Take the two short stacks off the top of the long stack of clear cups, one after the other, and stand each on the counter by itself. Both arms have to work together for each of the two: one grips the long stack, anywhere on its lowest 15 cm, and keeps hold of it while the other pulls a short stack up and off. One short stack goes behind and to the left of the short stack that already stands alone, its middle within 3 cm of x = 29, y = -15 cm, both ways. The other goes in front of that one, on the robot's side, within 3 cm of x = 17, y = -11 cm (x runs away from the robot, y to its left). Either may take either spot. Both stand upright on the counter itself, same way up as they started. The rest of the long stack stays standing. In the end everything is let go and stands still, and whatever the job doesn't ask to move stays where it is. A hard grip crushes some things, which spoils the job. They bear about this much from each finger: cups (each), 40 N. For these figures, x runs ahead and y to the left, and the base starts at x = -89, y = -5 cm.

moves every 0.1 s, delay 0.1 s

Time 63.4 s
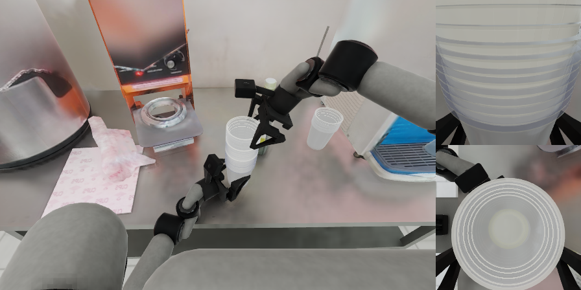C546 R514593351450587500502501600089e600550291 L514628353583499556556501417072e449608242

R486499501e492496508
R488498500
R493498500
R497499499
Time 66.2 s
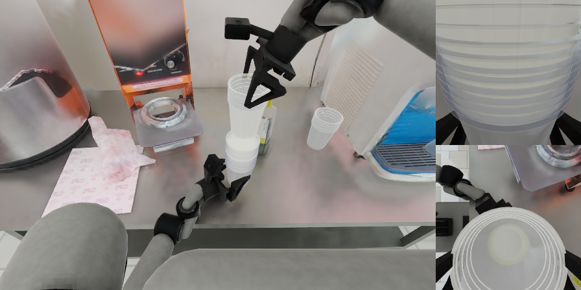C546 R510563352451587501502500600082e596534296 L514628353583499556556501417072e449608242

R500498499
R500498499
R500498499
hold
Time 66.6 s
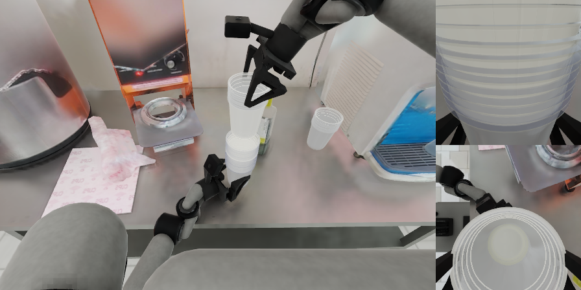C546 R510563352451587501502500600082e596534296 L514628353583499556556501417072e449608242

hold
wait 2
R507498503500502500500
R514497506500503500500
R530496512500506500500
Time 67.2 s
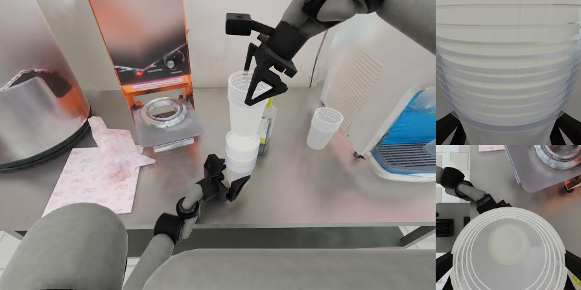C546 R512561353450587502504500600082e597533295 L514628353583499556556501417072e449608242

R541495516500508500500
R552494522500510500500
R556494523499511500500
R558496526499513499500
